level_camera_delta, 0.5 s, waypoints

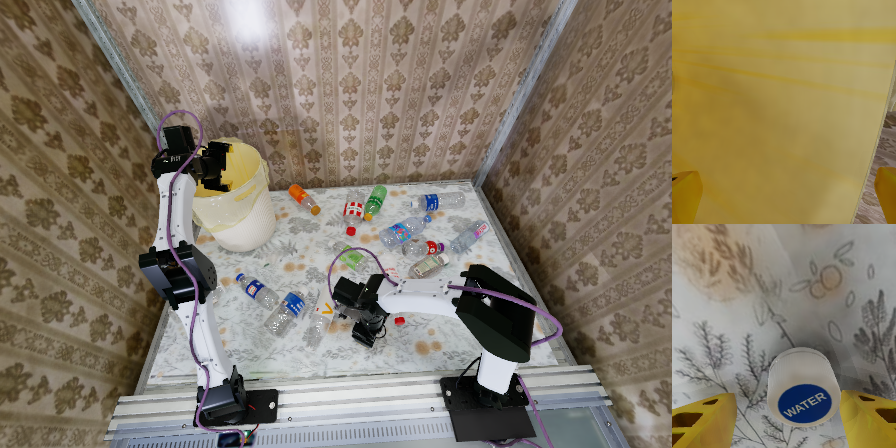R 71 808 250, 1 100 0, 49 0 87, 53. L -347 540 661, 21 60 77, 16 -80 58, 86. Camera 823, -3 78 62, 100 3 0

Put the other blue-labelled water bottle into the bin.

R504436508497506506501 L521434475514521532501
